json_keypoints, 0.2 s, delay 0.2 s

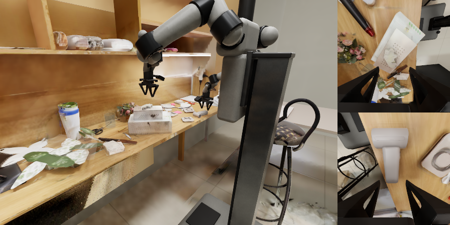R 342 -383 55, 1 -2 -100, 98 -21 1, 63. L 460 106 234, 1 0 -100, -99 14 -1, 73. Camera -285 767 456, 63 -71 -33, -75 -66 0
{"right": {"points": [341.1, -380.5, 174.5, 302.0, -373.8, 53.9, 382.9, -391.5, 55.2]}, "left": {"points": [459.2, 105.5, 353.7, 413.7, 112.6, 233.5, 506.2, 99.6, 234.0]}}

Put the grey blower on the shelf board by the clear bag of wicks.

{"right": {"points": [340.6, -377.7, 153.5, 299.2, -369.5, 33.4, 382.4, -386.8, 33.6]}, "left": {"points": [459.2, 105.5, 353.7, 413.5, 112.7, 233.5, 506.5, 99.6, 234.0]}}
